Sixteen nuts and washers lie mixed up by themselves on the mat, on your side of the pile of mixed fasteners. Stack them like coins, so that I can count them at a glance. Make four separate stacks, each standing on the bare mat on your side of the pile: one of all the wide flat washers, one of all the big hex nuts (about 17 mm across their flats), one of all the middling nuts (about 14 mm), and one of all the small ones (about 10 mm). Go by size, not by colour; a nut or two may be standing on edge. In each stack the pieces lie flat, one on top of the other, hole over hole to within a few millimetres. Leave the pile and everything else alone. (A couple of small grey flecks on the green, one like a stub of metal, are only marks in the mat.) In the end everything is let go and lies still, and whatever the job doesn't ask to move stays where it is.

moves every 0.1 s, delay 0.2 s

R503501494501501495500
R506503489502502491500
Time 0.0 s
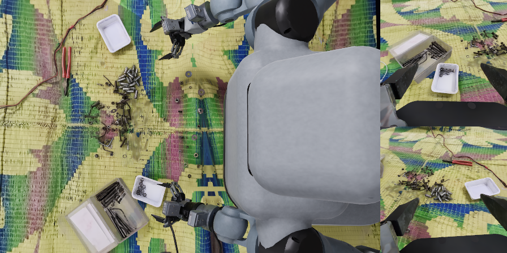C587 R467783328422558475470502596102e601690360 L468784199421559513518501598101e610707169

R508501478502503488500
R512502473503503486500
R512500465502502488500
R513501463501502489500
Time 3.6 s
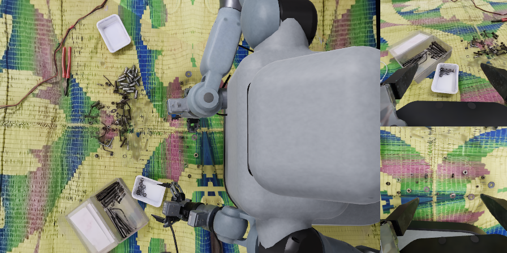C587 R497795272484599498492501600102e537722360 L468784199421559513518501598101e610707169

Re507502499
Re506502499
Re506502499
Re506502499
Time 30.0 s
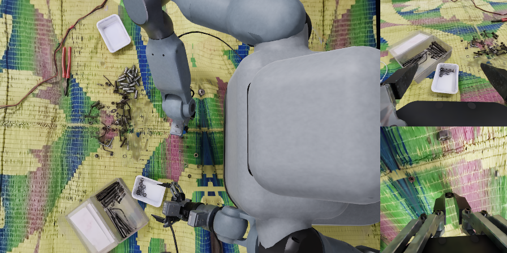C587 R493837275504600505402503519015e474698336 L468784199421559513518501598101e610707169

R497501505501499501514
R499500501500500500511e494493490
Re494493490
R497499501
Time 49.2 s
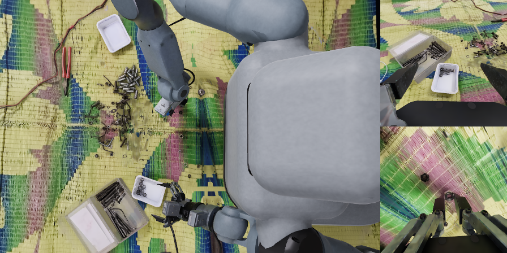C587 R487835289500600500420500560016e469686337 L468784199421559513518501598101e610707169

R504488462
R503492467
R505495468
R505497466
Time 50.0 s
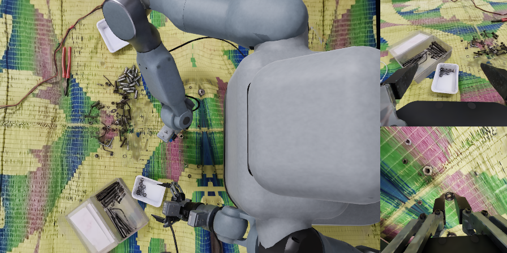C587 R490829265500600500419500559016e466690326 L468784199421559513518501598101e610707169

R502502482
R501503485
R501502487
R500503491
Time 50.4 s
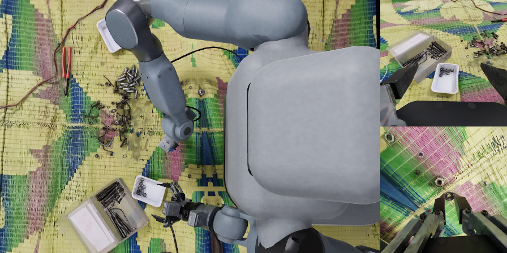C587 R491830257500600499419501559016e467694322 L468784199421559513518501598101e610707169

R500503492e504508498
R501503493e504509499
R501504494
R499506497
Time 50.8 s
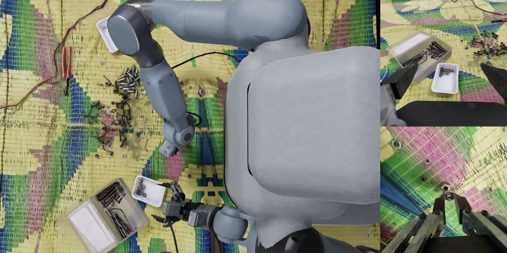C587 R492831254500600499419501559016e468697319 L468784199421559513518501598101e610707169

R499506497
R500505498
R500503498
R501502499
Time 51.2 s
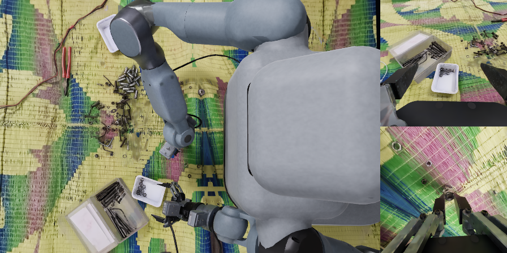C587 R491833253500600500420500559016e468699319 L468784199421559513518501598101e610707169

hold
hold
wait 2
R500500499500499500514
R500500499500499500514
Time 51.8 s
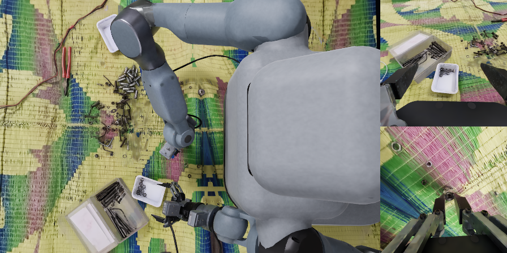C587 R492834253500600499419500559016e469699318 L468784199421559513518501598101e610707169

R500494500500503500511 L500500495
R500487500500506500500 L500500490e498496487
R501484489500508500500 L500500479e498492483
R503484477499509500500 L501501472
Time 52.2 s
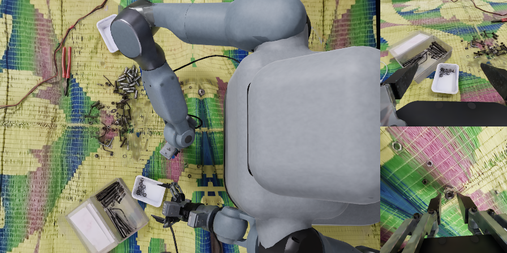C587 R492832253500600500422500562029e469700318 L468784197421559514518501598101e610706167

R506489466499509500500e509519492 L501501469
R509493462499508499500e513526488 L501501469
R508497470499506499500 L501501478
R505499471499506500500 L501501482
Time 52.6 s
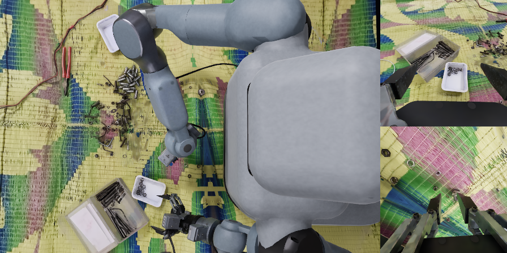C587 R494827243500600500430500571029e471703316 L468784187421559514518501598101e610703162

R505501468500508500500 L501501485
R506500471500506500500e516523488 L500501486
R505502472500506500500e520527490 L501501491
R508505469500509499500 L501501494
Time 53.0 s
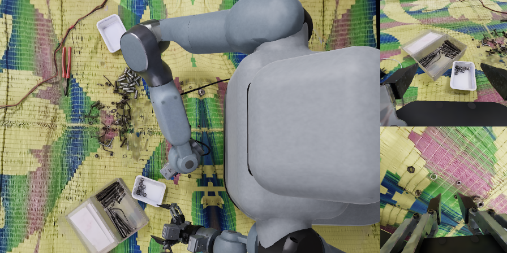C587 R496827231499600500436500577029e475710309 L468784181421559513518501598101e610701160

R506504472499507499500 L501501496
R504506476499506500500e518519487 L501500498
R502508479500508500500e522522488
R507506481500507499500
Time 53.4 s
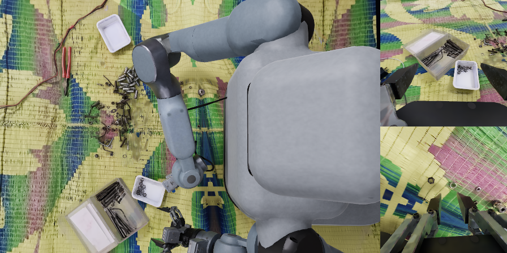C587 R497829222499600499443500582029e481718303 L468784179421559513518501598101e610701159

R503507485500507500500
R501509489500507500500
R502507491500506499500
R503507494500507499500
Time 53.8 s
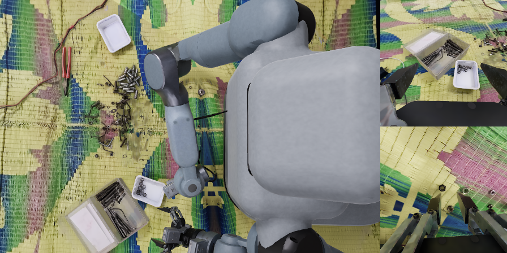C587 R499833215499600499452500588029e489725300 L468785179421559513518501598101e610701159

R501507495500508500500
R502506497500507500500
R502505498500508499500
R500506499500509499500
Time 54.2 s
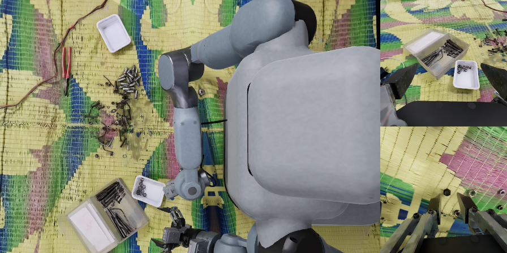C587 R500835213499600499460500592029e497731299 L468784179421559513518501598101e610701159

R500504499500506499500
R500503500500504500500
R500503499500505500500
R500503500500504500500
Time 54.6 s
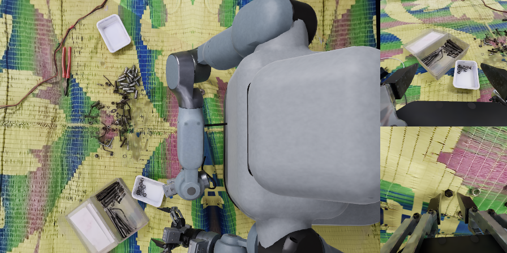C587 R500837213500600499467501595029e501734299 L468784179421559513518501598101e610701159

R500502500
hold
hold
hold
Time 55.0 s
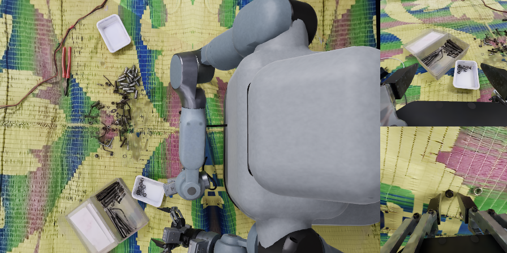C587 R500838213500600500471500596029e504735299 L468784179421559513518501598101e610701159

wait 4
R500500500500500500478
R500501500500500500478
R500494501500500500485
R500488502500500500495
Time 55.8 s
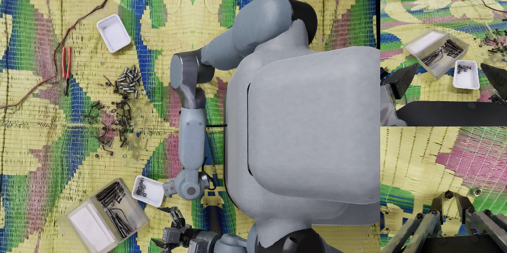C587 R500838213500600499471501596013e504735300 L468784179421559513518501598101e610701159

R499483511500500500495
R497481519500500500495
R495484528
R494486531
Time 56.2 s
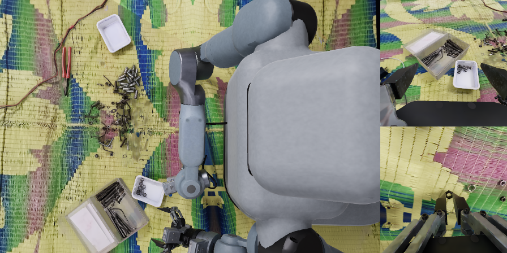C587 R500833217500600500471500596013e503734305 L468784179421559513518501598101e610701159

R495490529
R496491529
R496492532
R495494531
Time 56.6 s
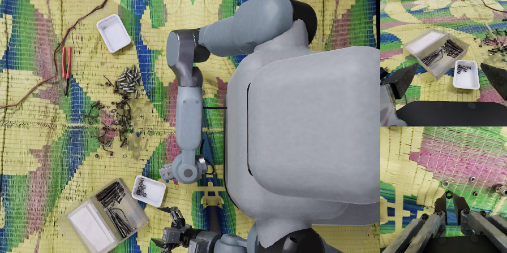C587 R498829229500600499471501596013e501732317 L468784179421559513518501598101e610701159

R496496530
R496496532
R496498532
R496498530
